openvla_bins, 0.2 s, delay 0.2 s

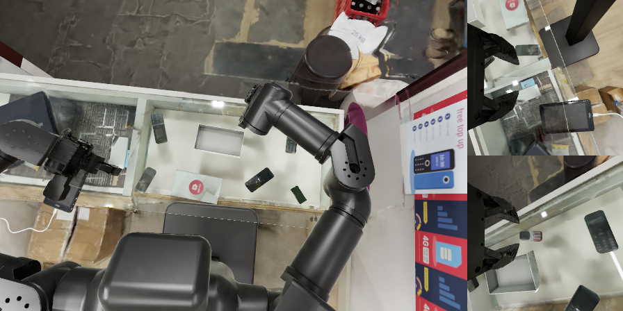R 47 -152 990, -20 6 98, -45 88 -15, 54. L -435 34 904, -1 15 99, -89 -46 6, 67. Camera 1006, 1 -15 -99

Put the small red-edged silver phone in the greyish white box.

126 130 133 128 128 129 144 128 128 128 128 128 128 183
